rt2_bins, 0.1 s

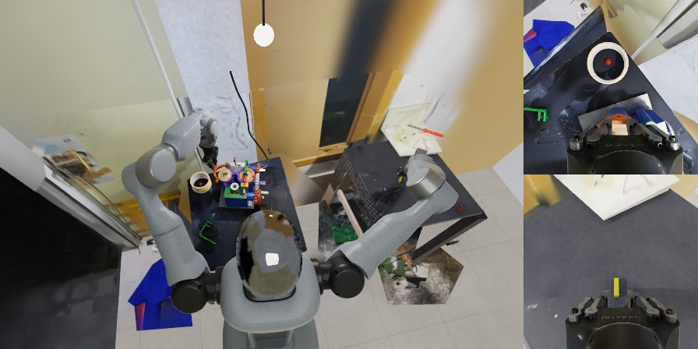R 509 -729 59, 36 -27 -89, -53 -85 5, 28. L 567 200 190, 0 0 -100, 90 -44 0, 22. Camera -173 16 1247, 54 -3 -84, -8 -100 -2

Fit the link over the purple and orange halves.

0 128 128 128 128 128 128 185 128 129 128 130 129 129 243
